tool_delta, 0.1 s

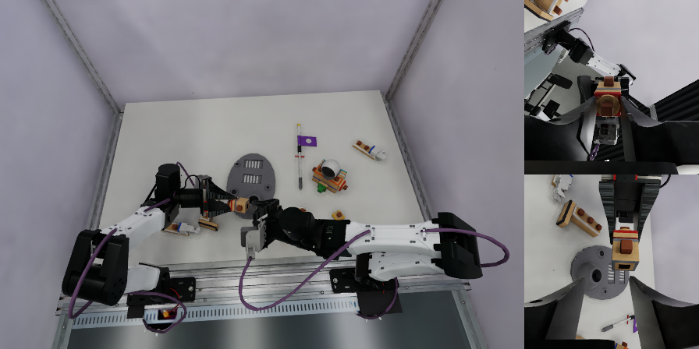R -29 796 338, -83 37 42, 0 -76 65, 60. L -94 794 373, 98 18 11, 7 -77 63, 31. Camera 974, -1 86 51, 100 1 0

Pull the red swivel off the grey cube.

R513521513494504501499 L500500500500500500469
